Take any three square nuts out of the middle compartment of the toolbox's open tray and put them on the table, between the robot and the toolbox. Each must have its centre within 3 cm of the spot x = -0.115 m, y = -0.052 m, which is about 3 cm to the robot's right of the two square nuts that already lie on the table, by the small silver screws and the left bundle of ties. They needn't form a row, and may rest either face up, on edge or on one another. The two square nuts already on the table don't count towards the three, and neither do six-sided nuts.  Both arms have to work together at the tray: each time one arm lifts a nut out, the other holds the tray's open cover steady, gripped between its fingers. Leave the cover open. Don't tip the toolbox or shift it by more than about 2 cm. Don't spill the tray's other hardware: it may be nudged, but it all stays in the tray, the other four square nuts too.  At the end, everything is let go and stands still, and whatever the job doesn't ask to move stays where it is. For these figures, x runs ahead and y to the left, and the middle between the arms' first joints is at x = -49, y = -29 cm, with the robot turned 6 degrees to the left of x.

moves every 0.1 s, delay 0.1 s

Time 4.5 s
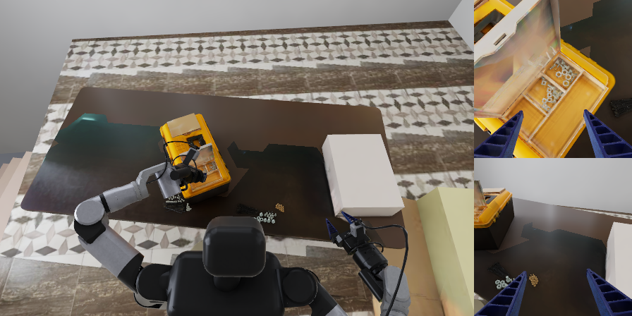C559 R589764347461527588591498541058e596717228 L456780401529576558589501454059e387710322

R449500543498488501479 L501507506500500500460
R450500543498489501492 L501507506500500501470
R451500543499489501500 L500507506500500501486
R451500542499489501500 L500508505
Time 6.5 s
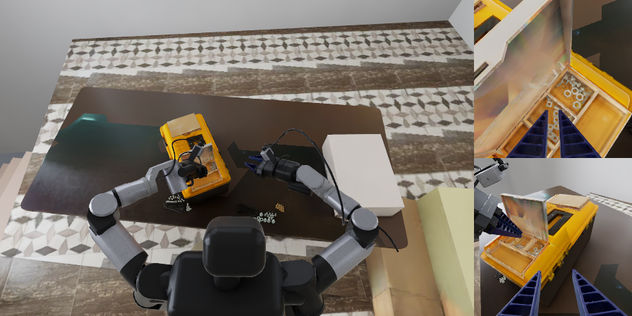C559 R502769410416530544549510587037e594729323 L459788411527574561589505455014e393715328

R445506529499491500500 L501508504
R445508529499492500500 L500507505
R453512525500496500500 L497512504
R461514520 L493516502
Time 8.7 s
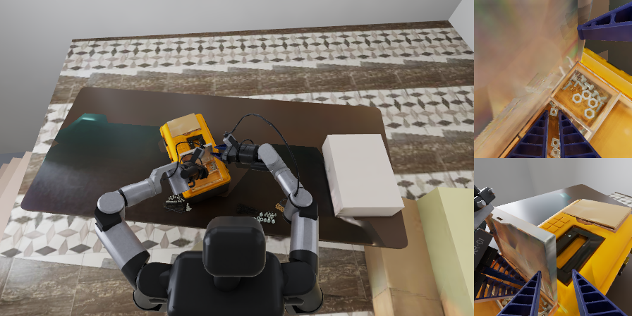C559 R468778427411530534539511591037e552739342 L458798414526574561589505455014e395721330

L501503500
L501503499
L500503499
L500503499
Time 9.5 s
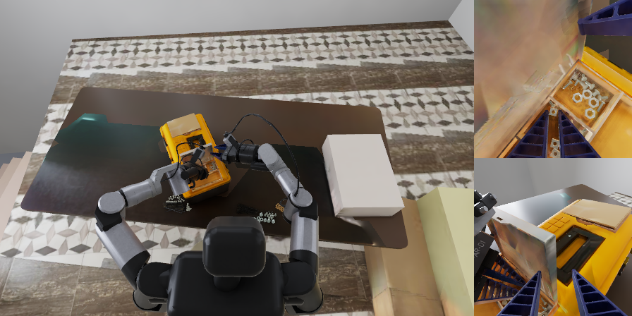C559 R468778427411530534539511591037e552739342 L458798415527574562589505455013e395721330

hold
hold
hold
hold
R499500499500500500470 L500500500500500500493
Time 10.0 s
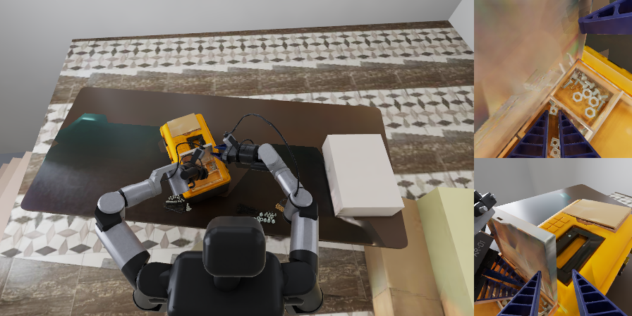C559 R468778427411530534539511591037e552739342 L458798414527574561589505455013e395721330

R497500499500500500470 L500500500500500500493
R497501500499500500484
R498502501
R499502501
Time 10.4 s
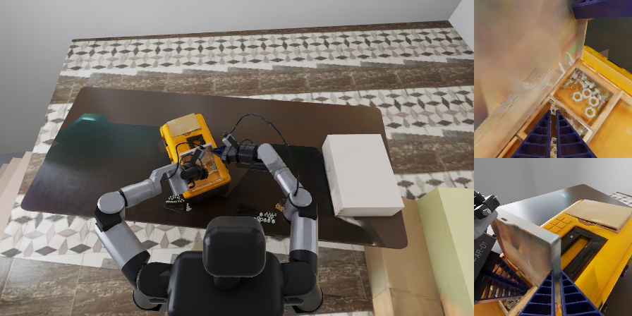C559 R467778426411530533538512592008e552739342 L458798414527574561589505455008e395721330

R499502501
R499501501
R499501501
R499502501
R499502501
R499502501
R499502501
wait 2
R499501500 L500498501
L500496502
L499490499
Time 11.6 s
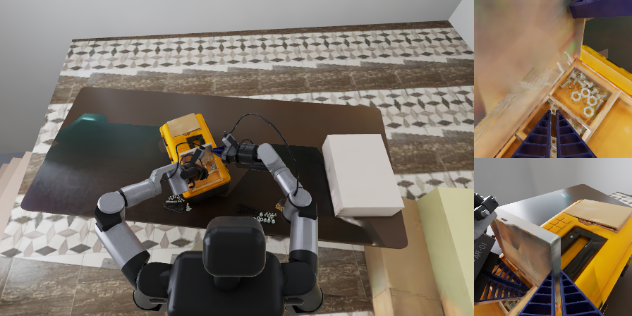C559 R467778426411530534539512592008e552739342 L458798414527575561589505455008e395720330

L496485496
L502478496
L508473498
L510477483500502499500
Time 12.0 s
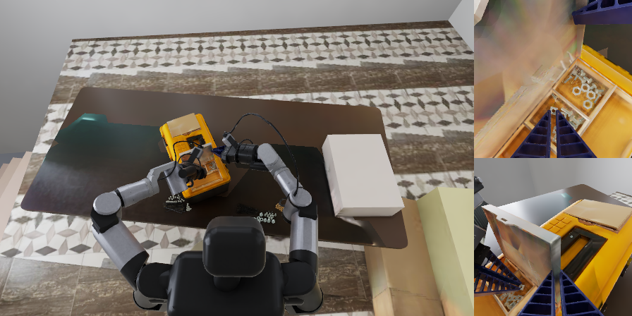C559 R467778426411530534539512592008e552739342 L458792412526575561589505455008e393717328

L506486467499504500500
L506490449497507500500
L508487440496508499500
L507493437495509499500
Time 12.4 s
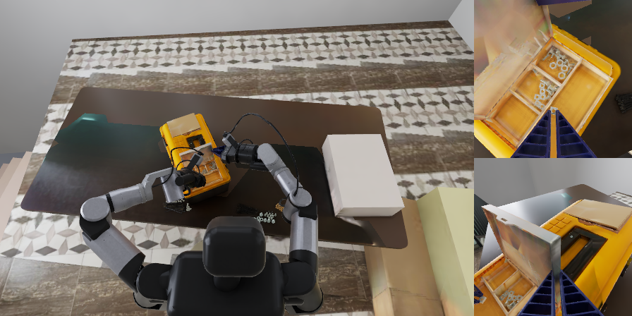C559 R467778426411530534539512592008e552739342 L458788392530578554586503449008e387712321

L505500437495509500500
L498525455503501497500
L491548472511493494500
L487567478511491493500
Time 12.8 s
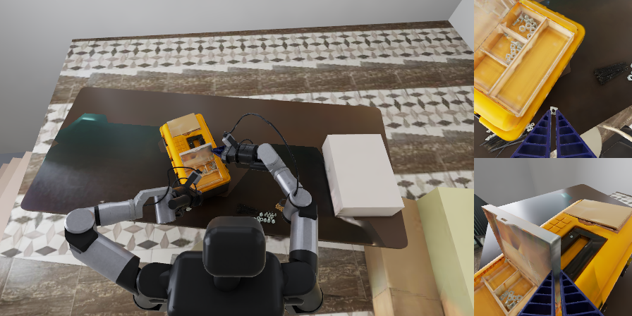C559 R467778426411530534539512592008e552739342 L456794376533575557585503447008e380714312

L486574484512490492500e490565488
L485582487512489491500e495577484
L482587488513488491500e500585477
L483582490512489492500e505580474
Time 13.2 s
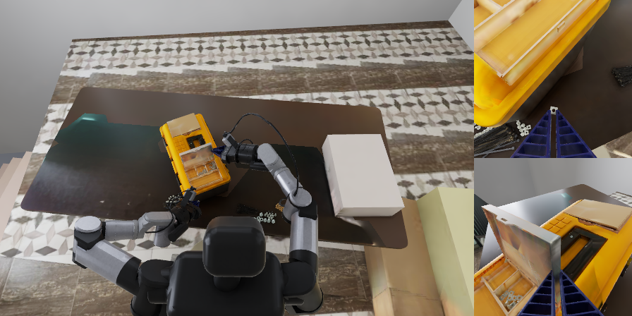C559 R467778426411530534539512592008e552739342 L451817374532562571590502457008e378734308

L484575493510491494500e511571474
L487559498505495497500e512549483
L489540504
L494520511
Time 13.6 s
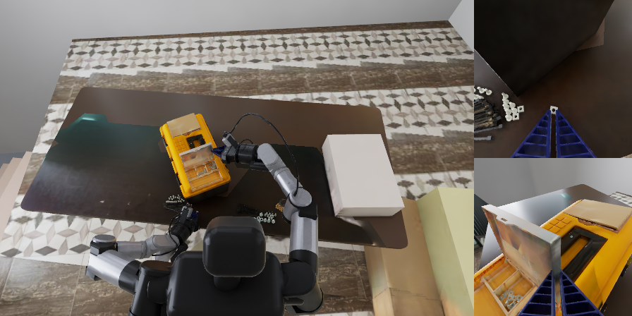C559 R467778426411530534539512592008e552739342 L447841373530555578593500464008e381754302

L497515508
L499507506
L499503505
L500500504
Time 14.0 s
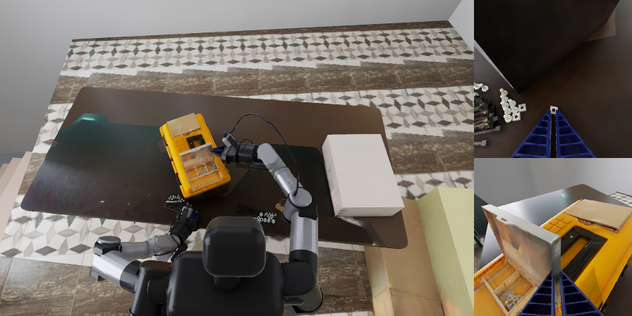C559 R467778426411530534539512592008e552739342 L446846375530555578593500464008e383758302

L501498503
L501497503
L501498503
L501498503
L501497503
L501497504
L500497504
L500497503
L501497503
L501498504
L500498504
L500497503
L501497503
L500498503
L500498503
L500497503
L501497503
L500498503
L500498503
L500497503
L500497503
L500498503
L500498503
L500497503
L500497503501499500518
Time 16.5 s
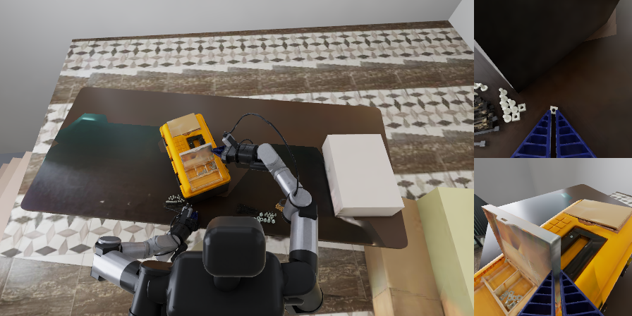C559 R467778426411530534539512592008e552739342 L446846375530555578593500464008e383758302

L500498503501499500518
L501498503500500499511
L501498503
L500497503
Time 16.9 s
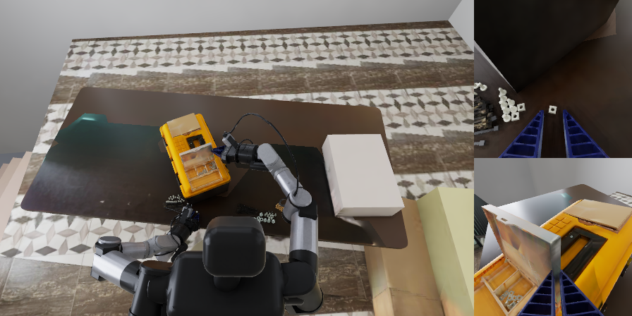C559 R467778426411530534539512592008e552739342 L446846374530555578593500464024e383758302

L500497504
L500497504
L500497504
L500497504
L500497504
L500497504
L500498503
L500499502
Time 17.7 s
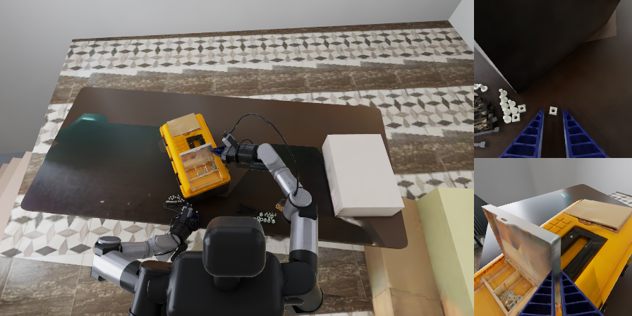C559 R467778426411530534539512592008e552739342 L446846375530555578593500464024e383758302

hold
hold
L502490498
L503481495
L506467492
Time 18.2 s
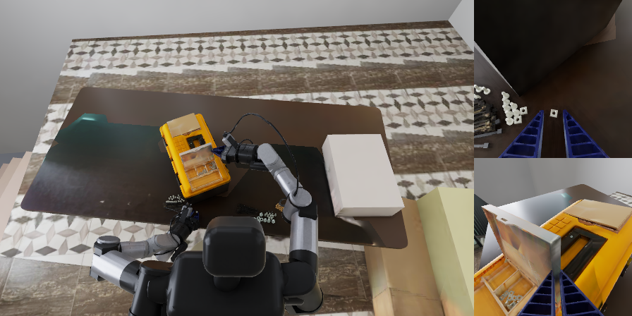C559 R467778426411530534539512592008e552739342 L446842375530554579593500464024e381754303

L508457489498501501500
L514447492493506503500
L517441495489509504500
L519436499490510505500
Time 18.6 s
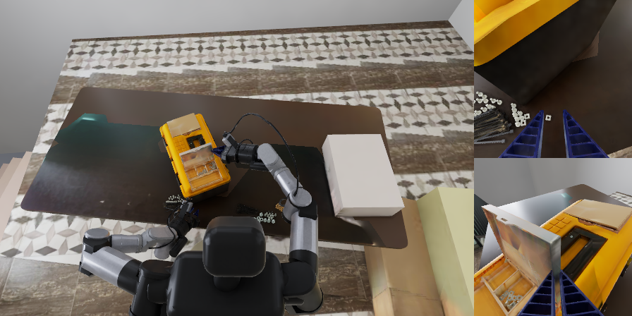C559 R467778426411530534539512592008e552739342 L450821373531563571591501459024e377738306

L519437499490510505500
L518437501490510505500
L517436503489510506500
L514447512491503505500
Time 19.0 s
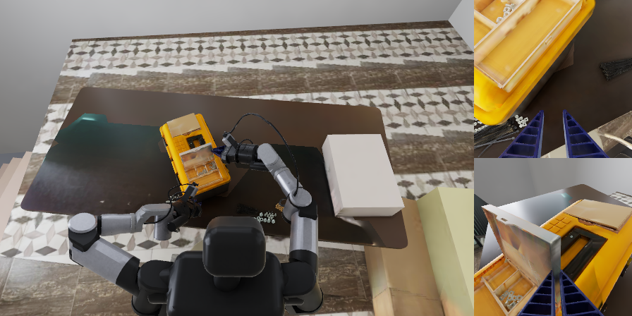C559 R467778426411530534539512592008e552739342 L457798372534576556585501447024e379717313

L511455521493495504500e519475520
L509471526499484501500
L503489522501476500500
L502499520501474501500
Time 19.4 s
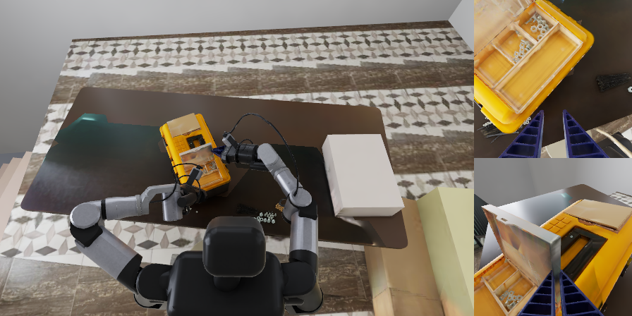C559 R467778426411530534539512592008e552739342 L459786380519580557595500468024e388710322

L501500524502474501500
L501502525502474500500
L500503526502473500500
L500503526502473501500
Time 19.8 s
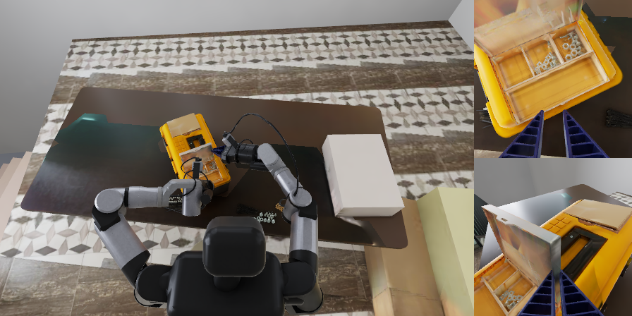C559 R467778426411530534539512592008e552739342 L460787391495578562600500508024e403713334

L499504526502473501500
L498504521501477501500
L497504517501482501500
L497503512501487501500
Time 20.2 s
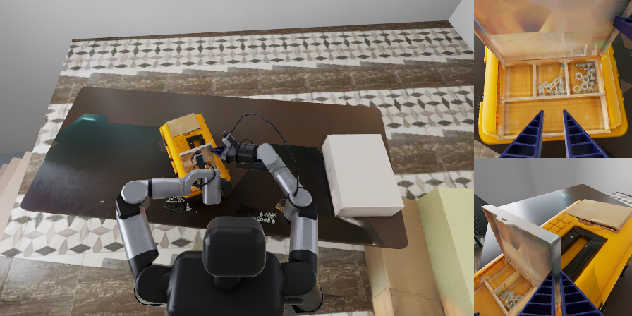C559 R467778426411530534539512592008e552739342 L461787400475577559591499541024e417716341

L496504507500491501500
L496503502499496501500
L497503499
L497502499
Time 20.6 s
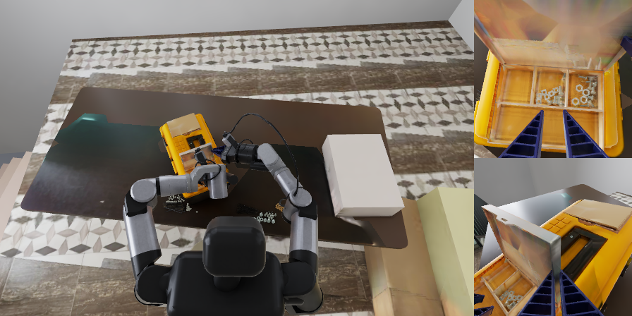C559 R467778426411530534539512592008e552739342 L461788402470577557588499547024e422718342

L497502499
L498502499
L498502498
L498503498
L498503498
L498503498
L498503498
L498503498
L498502499
L499501499
hold
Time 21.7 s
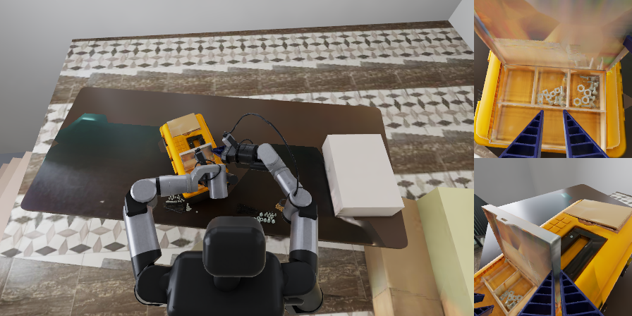C559 R467778426411530534539512592008e552739342 L460788402470577557588500547024e422718342

hold
L493504504498495500486
L487506509495490500486
L484506512494488501492
L485506512495488500500
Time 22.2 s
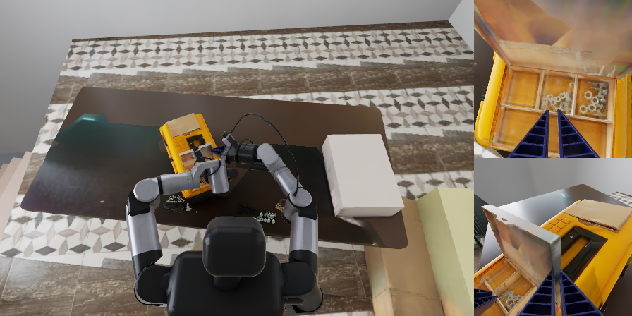C559 R467778426411530534539512592008e552739342 L456790405463579548582504556011e425719343

L492509508497493500500
L499513503
L500515501e502502500
L496514502e500501500
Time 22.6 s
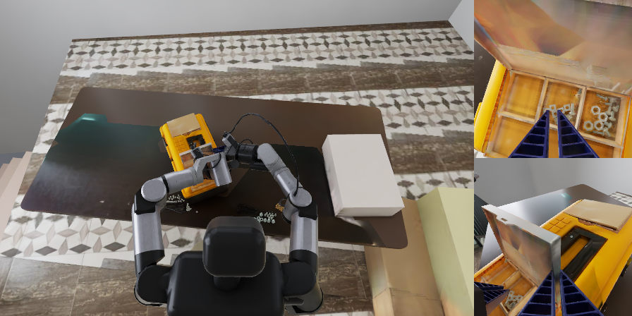C559 R467778426411530534539512592008e552739342 L455795406461581544579505561011e429721343

L496506503
L499501502
hold
hold
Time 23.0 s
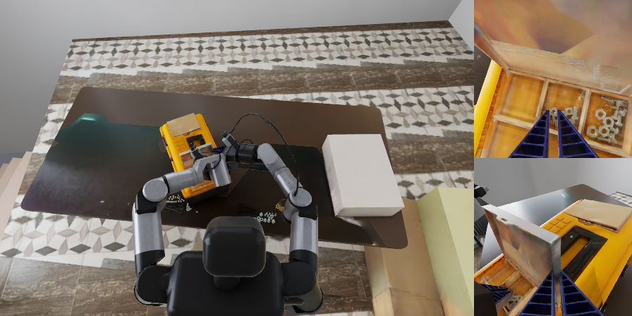C559 R467778426411530534539512592008e552739342 L454796407460581544579505561011e429721343

hold
L499503501
L499505501
L499504500
L500503500
L500503500
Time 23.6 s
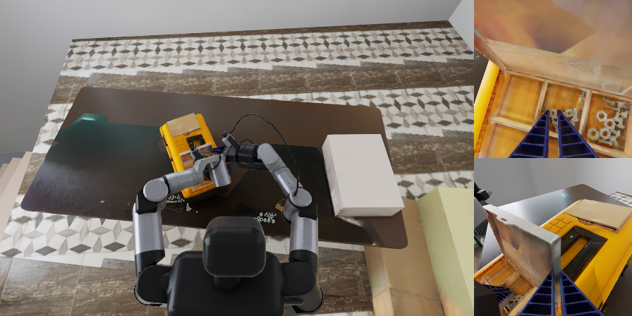C559 R467778426411530534539512592008e552739342 L454798408460581544579505561011e429722344

L499504500
L499503499
L499503498
L499504498
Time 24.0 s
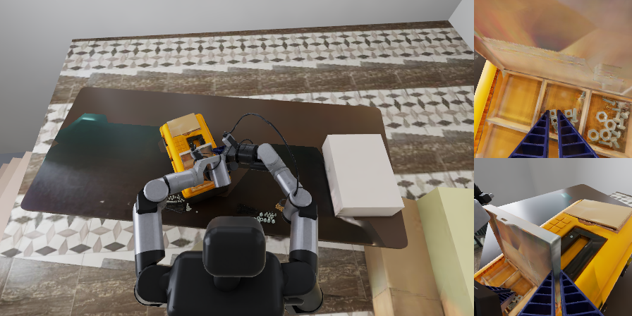C559 R467778426411531534539512592008e552739342 L454798408460581544579505561011e429722344

L499504498
L498505497
L500500500
L500500500500500500500
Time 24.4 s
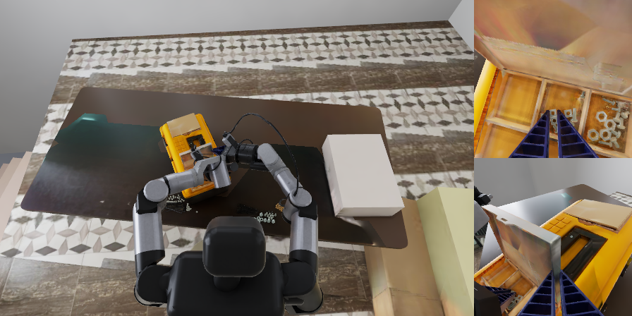C559 R467778426411530534539512592008e552739342 L454798408460580545579505561011e429723344

hold
hold
hold
hold
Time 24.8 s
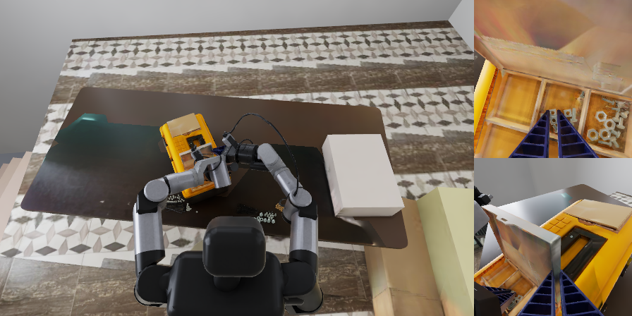C559 R467778426411531534539512592008e552739342 L454798408460580545579505561011e429723344

L499501499500500500495
L499502499500500500495
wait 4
L499499501
L499497503
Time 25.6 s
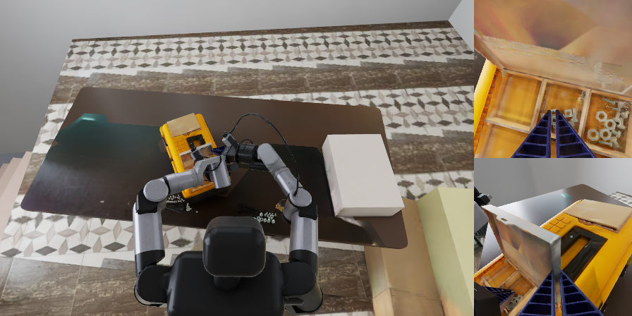C559 R467778426411530534539512592008e552739342 L454798408460580545579505561007e429722344

L501491501
L504485499
L504477498
L503472498
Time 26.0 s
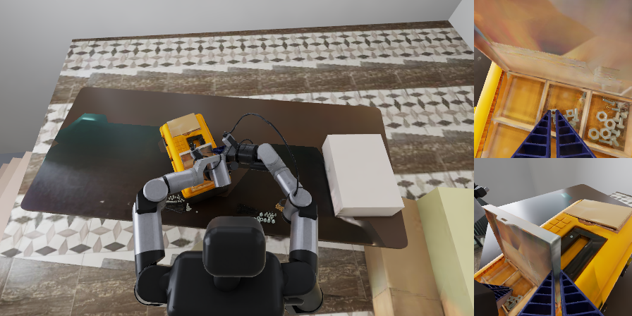C559 R467778426411530534539512592008e552739342 L454795407460580544579506561007e428721343

L503480493501508499500
L505489486500517498500
L506494478500525498500
L507493475500528498500
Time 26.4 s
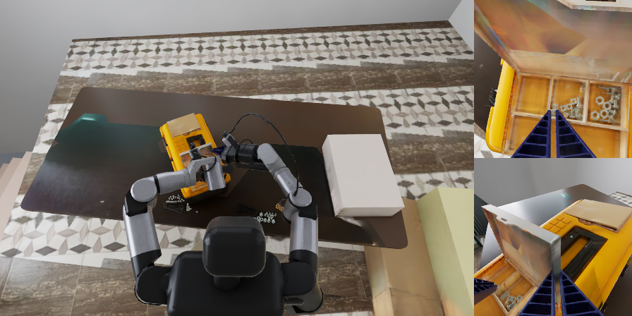C559 R467778426411531534539512592008e552739342 L454789402471580552590505543007e417715340

L507494472500530498500
L507492472501530498500
L506493471500529498500
L507493473500529498500
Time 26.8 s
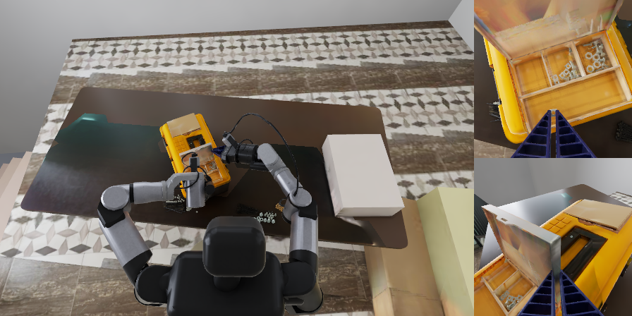C559 R467778426411531534539512592008e552739342 L455788390497581558600503500007e398711330

L505494475501529498500
L504496477501529498500
L502500480500529498500
L501504481500528498500
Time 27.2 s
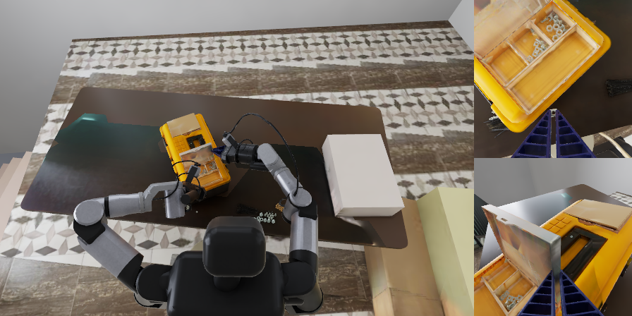C559 R467778426411531534539512592008e552739342 L457787380525581553590501456007e385709318

L493525481505513496500
L488543480511498494500
L487561479510494494500
L487568488511492493500
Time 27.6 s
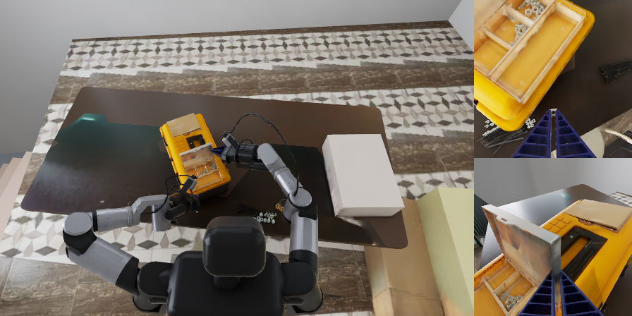C559 R467778426411531534539512592008e552739342 L452799375533572561586502450007e378717310

L484578491512490493500e496570491
L481583492513488492500e500581485
L483580492512489493500e505579480
L485574493511490494500e510574477
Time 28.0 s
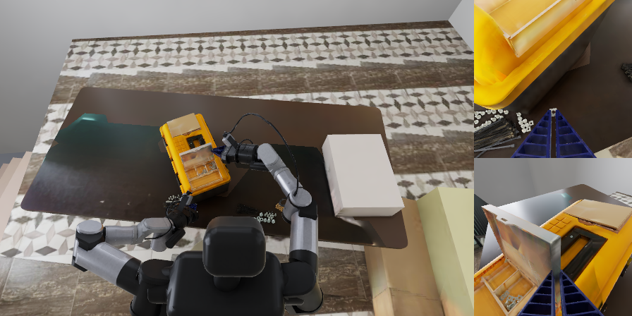C559 R467778426411531534539512592008e552739342 L448824374532559574591501460007e377737306

L489558495506494497500e512553483
L491540498
L497520507
L499515505
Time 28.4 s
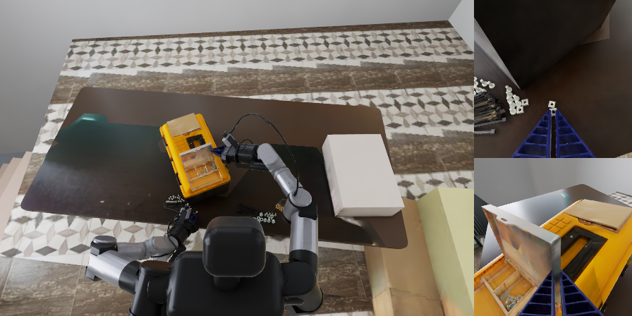C559 R467778426411530534539512592008e552739342 L445844371530555578593500464007e380755302

L499507505
L499502505
L499499505
L499499504
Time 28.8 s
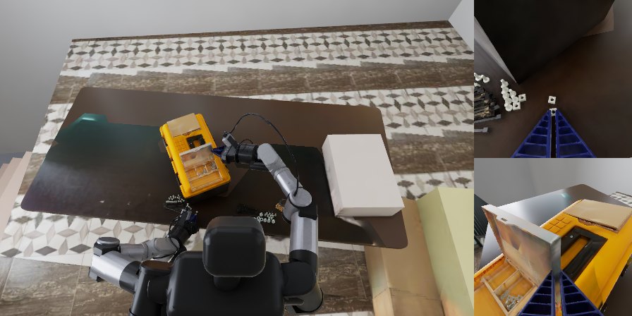C559 R467778426411530534539512592008e552739342 L445846372530555578593500464007e382757301

L499499504
L499499503
L499499503
L499499503
L499499503
L499499503
L499499503
L500499502
hold
L500499502500500500518
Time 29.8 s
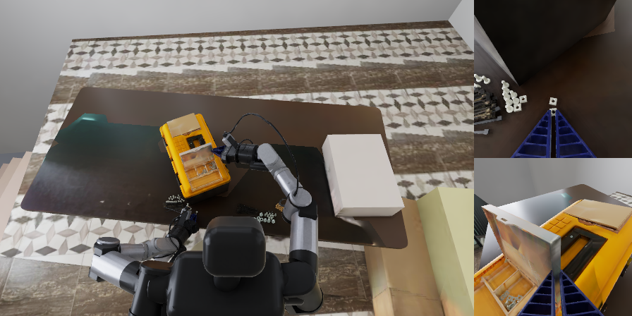C559 R467778426411530534539512592008e552739342 L445846372530554578593500464007e382758301

L500499502500500500518
L500498502501500500512
L500498502
L500498502
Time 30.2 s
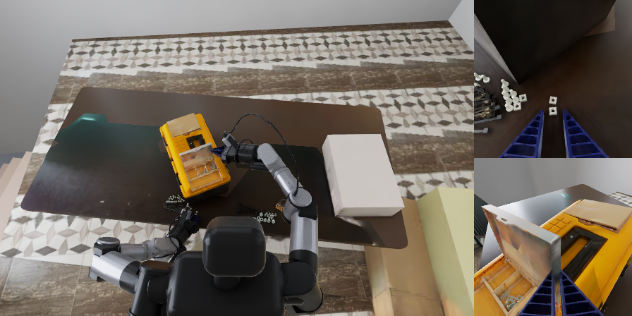C559 R467778426411531534539512592008e552739342 L445846372530555578593500464024e382757301

L500498503
L500498503
L501498502
L501498502
L501498502
L501498502
L501498502
L500498502
L500498502
L500498502
L500498502
L500498502
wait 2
L500491500
L500482500
L502467501499500500500
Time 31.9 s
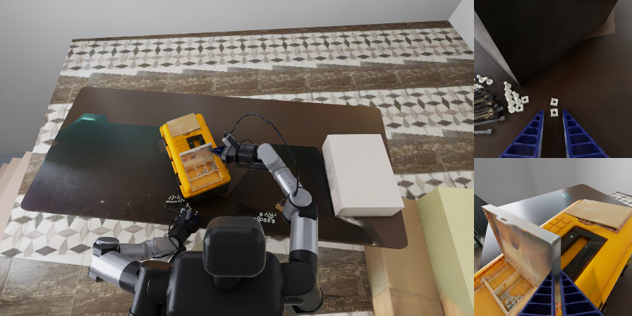C559 R467778426411530534539512592008e552739342 L445844372530555578593500464024e381755302

L504456501498501500500
L511446501495505502500
L515443500491508504500
L518440500490510504500
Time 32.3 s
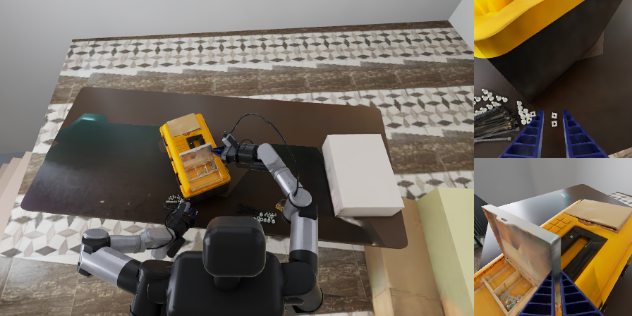C559 R467778426411530534539512592008e552739342 L447822373531562572592501460024e377737305

L518441499490510504500
L517441501491510505500
L516441502491509505500
L512445515491508505500
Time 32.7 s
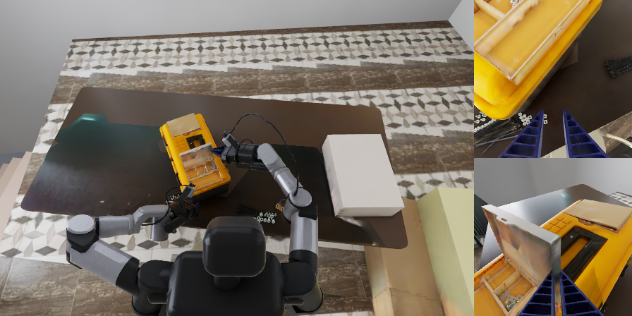C559 R467778426411530534539512592008e552739342 L453799372534575557586501448024e378716310

L509447528492508504500
L499466549497503501500
L494485564502498498500e514501522
L490499555504495498500
